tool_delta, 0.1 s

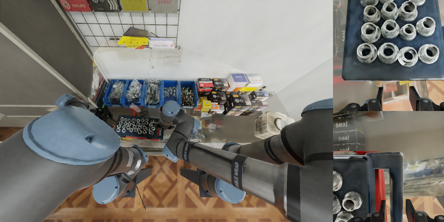R -16 713 236, -14 99 1, 99 14 -10, 31. L -378 710 267, 35 94 -3, -10 0 -100, 40. Camera 784, 1 88 47, 100 -1 0

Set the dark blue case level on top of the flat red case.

R500498478500500500501 L502501483500499500541
